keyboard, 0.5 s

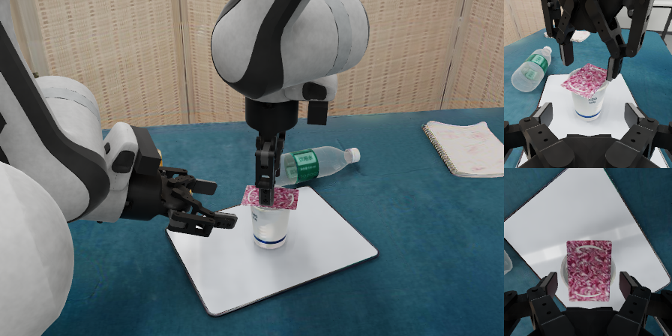R 28 405 605, 0 100 0, -17 0 -99, 72. L -47 421 574, 85 40 35, 38 0 -93, 85. Camera 522, 0 53 85, 100 0 0

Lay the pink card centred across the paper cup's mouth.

R> d31 r60 w4
